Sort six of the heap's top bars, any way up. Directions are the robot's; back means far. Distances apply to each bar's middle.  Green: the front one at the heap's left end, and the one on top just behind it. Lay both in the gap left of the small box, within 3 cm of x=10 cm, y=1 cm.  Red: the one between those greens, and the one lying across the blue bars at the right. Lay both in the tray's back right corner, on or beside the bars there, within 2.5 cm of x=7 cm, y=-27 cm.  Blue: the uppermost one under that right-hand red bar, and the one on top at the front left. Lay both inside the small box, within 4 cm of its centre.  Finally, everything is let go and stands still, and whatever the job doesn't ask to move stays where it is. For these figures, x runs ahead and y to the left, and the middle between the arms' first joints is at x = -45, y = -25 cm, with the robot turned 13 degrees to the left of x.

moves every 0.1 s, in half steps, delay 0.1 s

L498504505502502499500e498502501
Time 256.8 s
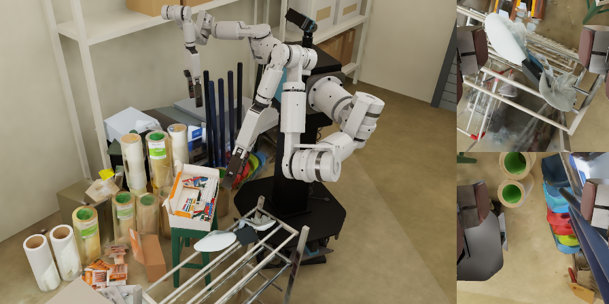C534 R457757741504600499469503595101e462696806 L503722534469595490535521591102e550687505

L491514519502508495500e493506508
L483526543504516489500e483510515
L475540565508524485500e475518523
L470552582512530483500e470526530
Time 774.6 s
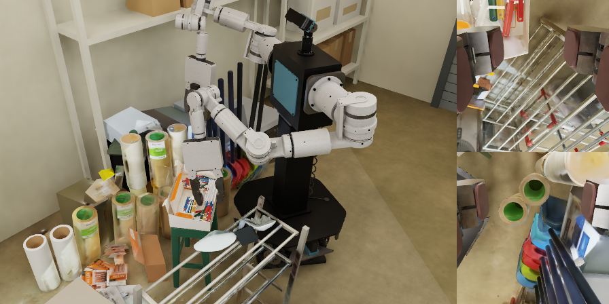C534 R461760712490599496421495561101e461665795 L479799592512597479598486489073e527724575

hold
hold
hold
hold
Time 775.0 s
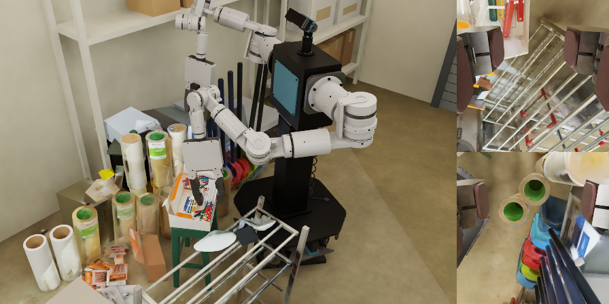C534 R461760712490599496421495561101e461665795 L479799592512597479598486489071e527724575

hold
hold
hold
hold
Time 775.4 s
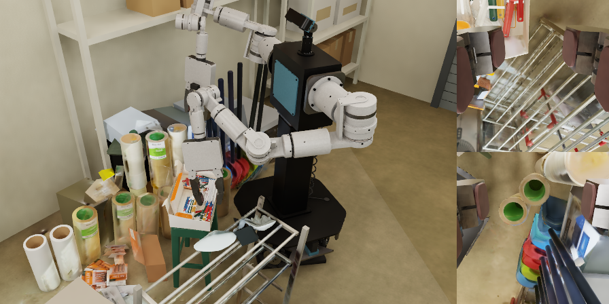C534 R461760712490599496421495561101e461665795 L479799592512597479598486489070e527724575

hold
hold
hold
hold
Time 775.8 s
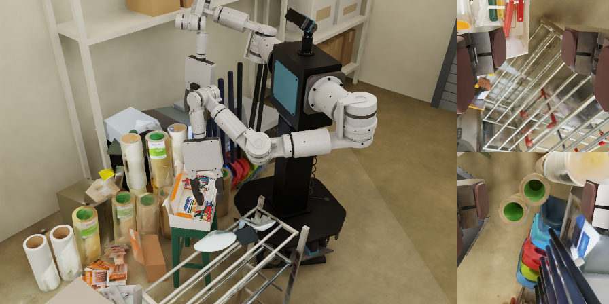C534 R461760712490599496421495561101e461665795 L479799592512597479598486489070e527724575

hold
hold
hold
hold
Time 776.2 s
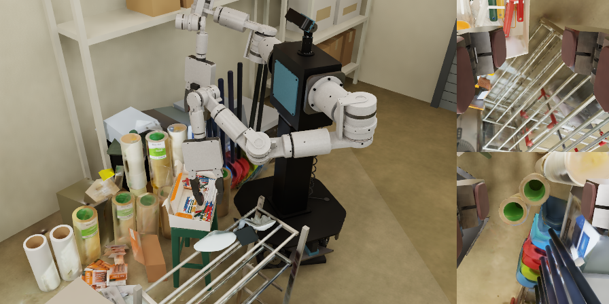C534 R461760712490599496421495561101e461665795 L479799592512597479598486489071e527724575

hold
hold
hold
hold
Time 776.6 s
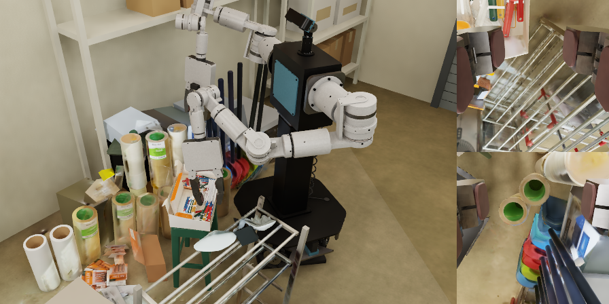C534 R461760712490599496421495561101e461665795 L479799592512597479598486489072e527724575

hold
hold
hold
hold
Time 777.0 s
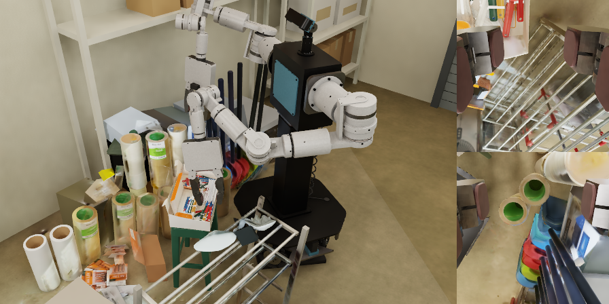C534 R461760712490599496421495561101e461665795 L479799592512597479598486489073e527724575

hold
hold
hold
L505530496e509522496
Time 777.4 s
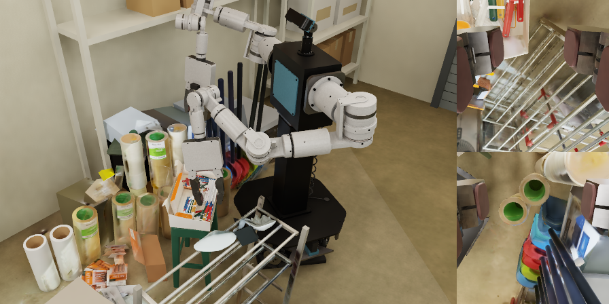C534 R461760712490599496421495561101e461665795 L479799592512597479598486489072e528726574

L522596490e533570485
L544646486e555604476
L549624491e552590480
L529558495e527542492
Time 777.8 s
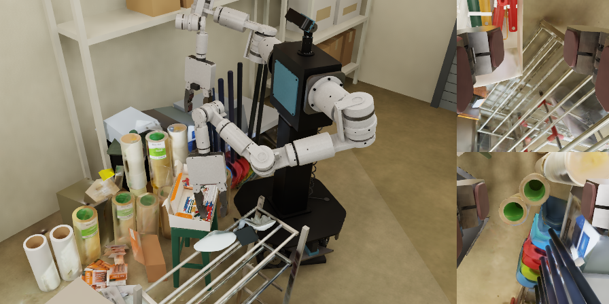C534 R461760712490599496421495561101e461665795 L484819590512597479598486489071e533737572

L506514499
hold
hold
hold
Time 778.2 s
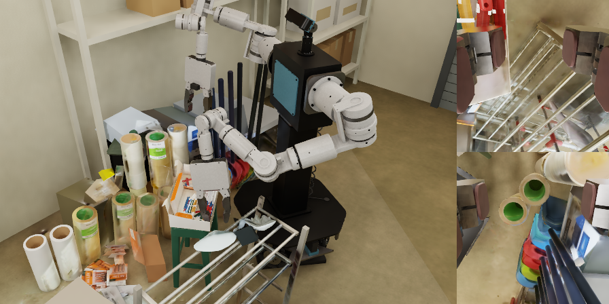C534 R461760712490599496421495561101e461665795 L487824590512597479598486489069e536742571

hold
hold
hold
hold
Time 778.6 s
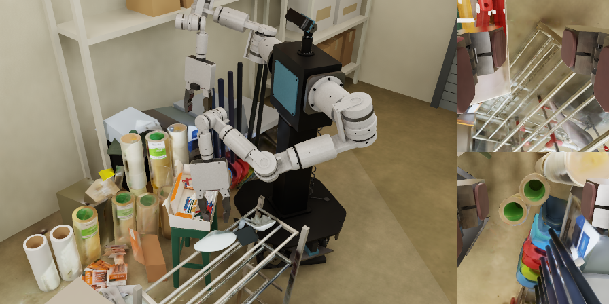C534 R461760712490599496421495561101e461665795 L487824590512597479598486489070e536742571

hold
hold
hold
hold
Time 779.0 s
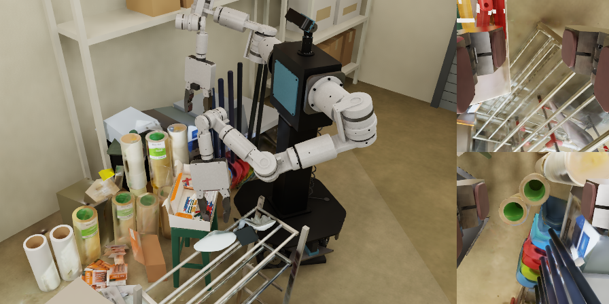C534 R461760712490599496421495561101e461665795 L487824590512597479598486489071e536742571

hold
hold
hold
hold
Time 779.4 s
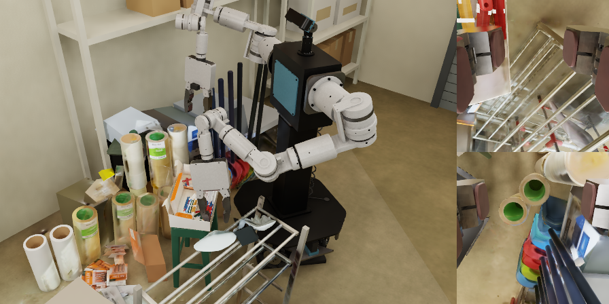C534 R461760712490599496421495561101e461665795 L487824590512597479598486489072e536742571

hold
hold
hold
hold
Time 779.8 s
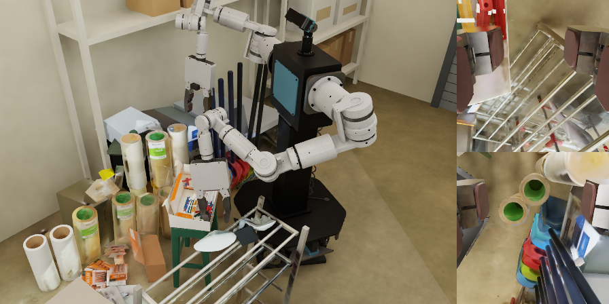C534 R461760712490599496421495561101e461665795 L487824590512597479598486489073e536742571

hold
hold
hold
hold
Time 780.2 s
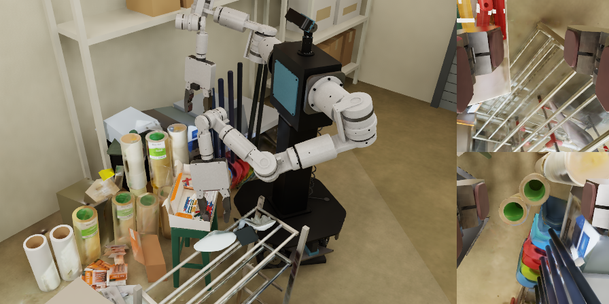C534 R461760712490599496421495561101e461665795 L487824590512597479598486489072e536742571

hold
hold
hold
hold
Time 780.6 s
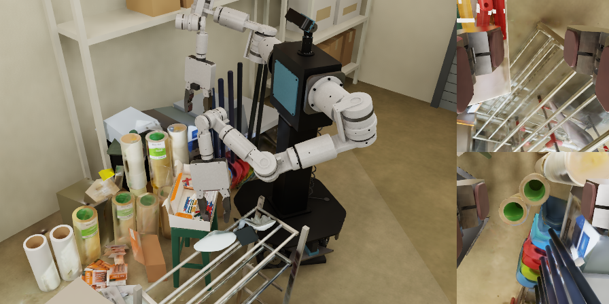C534 R461760712490599496421495561101e461665795 L487824590512597479598486489071e536742571

hold
hold
hold
hold
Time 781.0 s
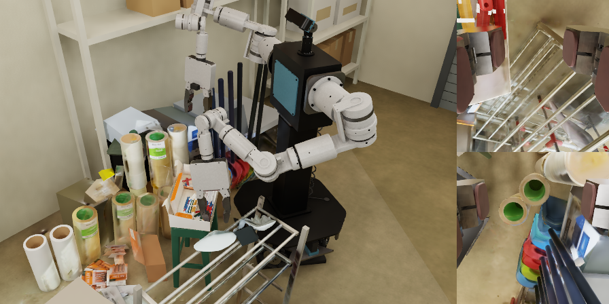C534 R461760712490599496421495561101e461665795 L487824590512597479598486489070e536742571

hold
hold
hold
hold
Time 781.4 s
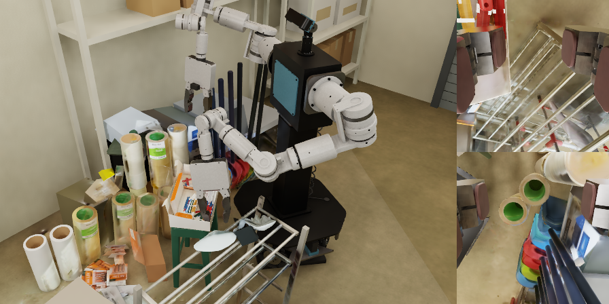C534 R461760712490599496421495561101e461665795 L487824590512597479598486489070e536742571

hold
hold
hold
hold
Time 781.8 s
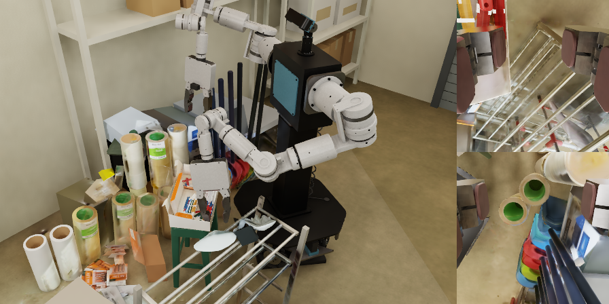C534 R461760712490599496421495561101e461665795 L487824590512597479598486489071e536742571

hold
hold
hold
hold
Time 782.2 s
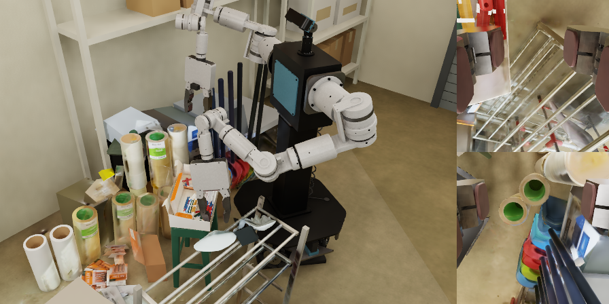C534 R461760712490599496421495561101e461665795 L487824590512597479598486489073e536742571

hold
hold
hold
hold
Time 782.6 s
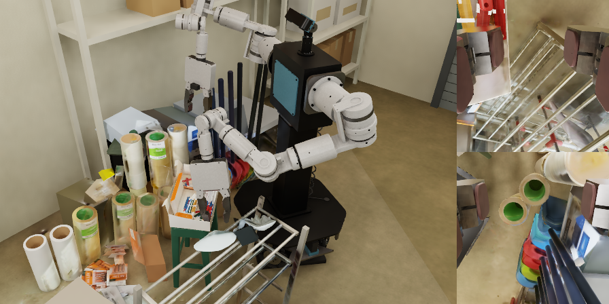C534 R461760712490599496421495561101e461665795 L487824590512597479598486489073e536742571

hold
hold
hold
hold
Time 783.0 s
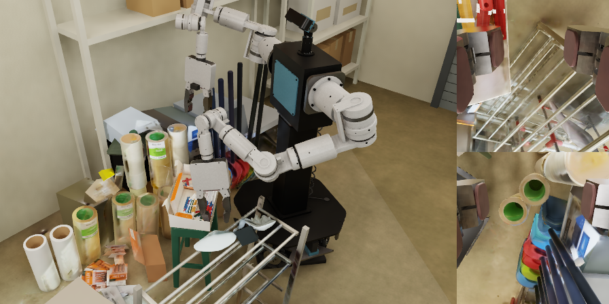C534 R461760712490599496421495561101e461665795 L487824590512597479598486489071e536742571

hold
hold
hold
hold
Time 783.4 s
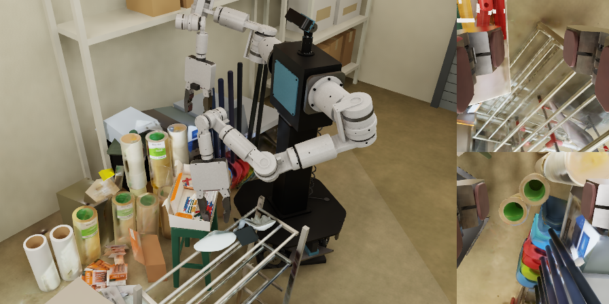C534 R461760712490599496421495561101e461665795 L487824590512597479598486489070e536742571

hold
hold
hold
hold
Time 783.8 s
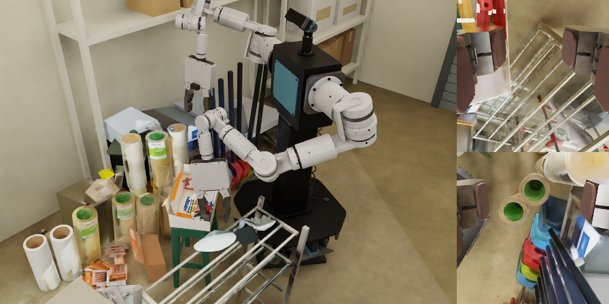C534 R461760712490599496421495561101e461665795 L487824590512597479598486489070e536742571

hold
hold
hold
hold
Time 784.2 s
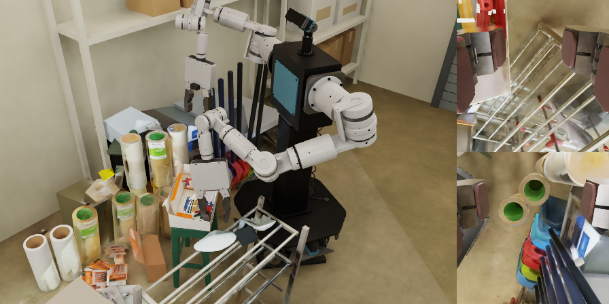C534 R461760712490599496421495561101e461665795 L487824590512597479598486489071e536742571

hold
hold
hold
hold
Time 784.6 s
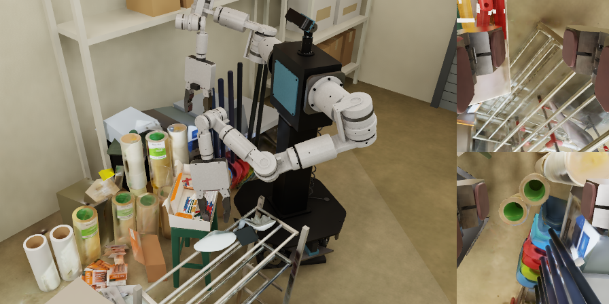C534 R461760712490599496421495561101e461665795 L487824590512597479598486489072e536742571

hold
hold
hold
hold
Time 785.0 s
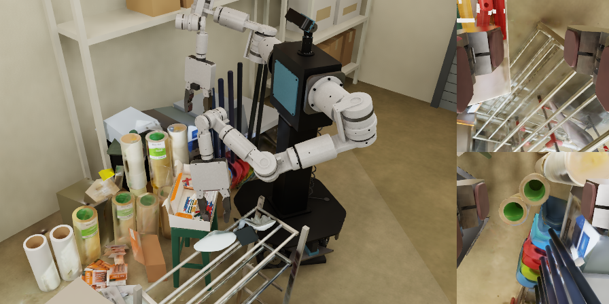C534 R461760712490599496421495561101e461665795 L487824590512597479598486489073e536742571

hold
hold
hold
L502502499
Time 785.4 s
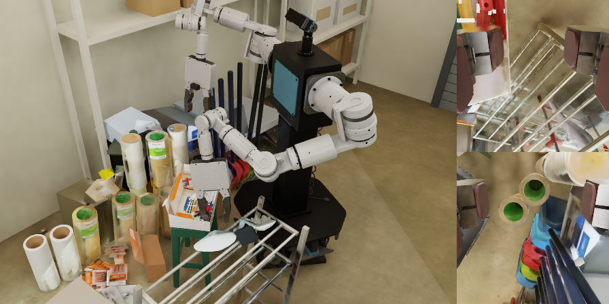C534 R461760712490599496421495561101e461665795 L487824590512597479598486489072e536742571

L502504499
L500504500
L500504500
L500504500
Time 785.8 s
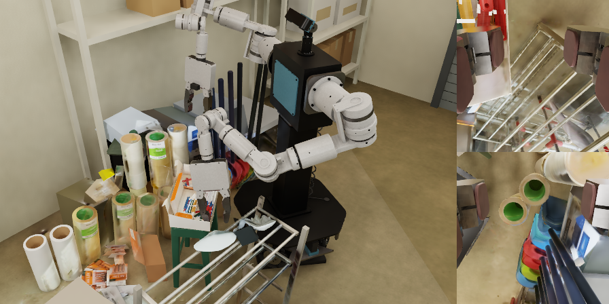C534 R461760712490599496421495561101e461665795 L486824590512597480598486489071e536742571

L500504500
L502504499
L502506499
L500506500
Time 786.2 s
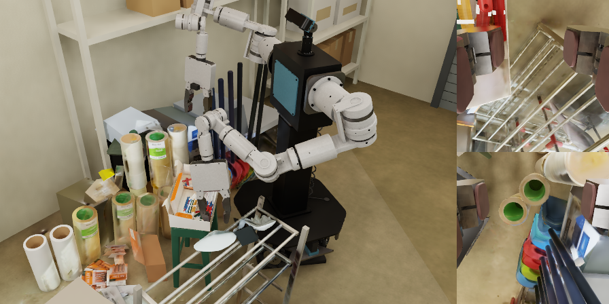C534 R461760712490599496421495561101e461665795 L487825590512597480598486490070e536742571

hold
L500502500
L500502500
L500502500
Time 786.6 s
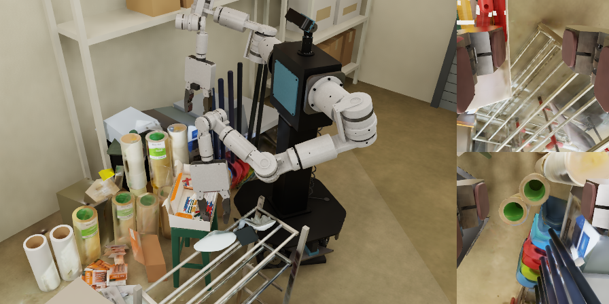C534 R461760712490599496421495561101e461665795 L486825590512597480598486490070e537742571

L500504500
L500504500
hold
L500504500
